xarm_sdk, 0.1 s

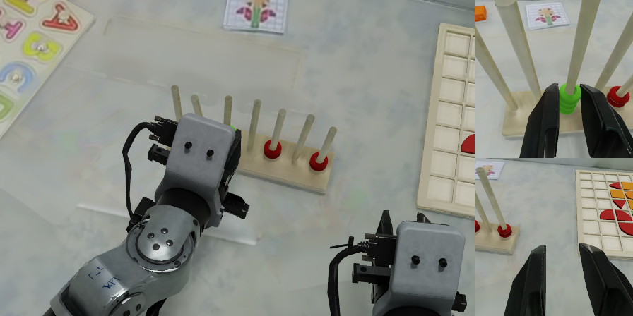R 318 -129 88, 90 12 -42, 13 -99 0, 25. L 381 55 44, 90 -12 -41, -14 -99 -2, 17. Camera 117 -24 711, 34 9 -94, 24 -97 0
right.set_servo_cartesian([318.4, -129.4, 88.2, 179.6, -65.1, 7.8])
right.set_gripper_position(258)
left.set_servo_cartesian([380.8, 55.2, 44.3, -177.7, -65.5, -9.8])
left.set_gripper_position(179)

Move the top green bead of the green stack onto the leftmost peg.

right.set_servo_cartesian([318.5, -129.4, 88.2, 179.7, -65.1, 7.7])
right.set_gripper_position(254)
left.set_servo_cartesian([380.6, 55.3, 68.4, -178.3, -65.7, -9.2])
left.set_gripper_position(112)
